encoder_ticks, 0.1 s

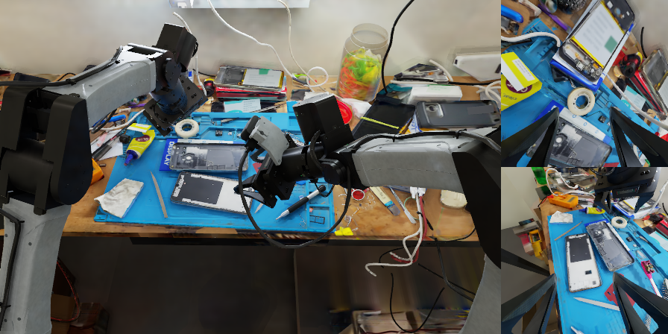R joints 31 104 58 3 -30 -24, 350 -1 94, 29 76 -58, 93 -36 -1, 79. L joints -19 134 113 -44 -8 -60, 531 147 64, 45 -1 -89, 59 -74 31, 71. Camera -123 -5 703, 62 0 -78, 0 -100 -1
2399,3233,2713,2083,1704,1777,79,1826,3568,3334,1545,1957,1371,71

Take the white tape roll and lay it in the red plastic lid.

2399,3233,2713,2083,1704,1777,80,1810,3530,3245,1628,1898,1523,73
